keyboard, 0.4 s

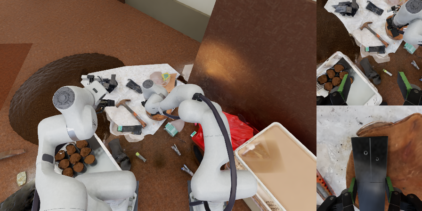R -78 1297 788, 1 99 15, 94 -6 34, 56. L -283 778 481, 2 88 48, 100 -1 -2, 88. Camera 1369, -2 86 52, 100 2 0

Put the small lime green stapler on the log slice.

R> a3 r61 s25 q2 z18
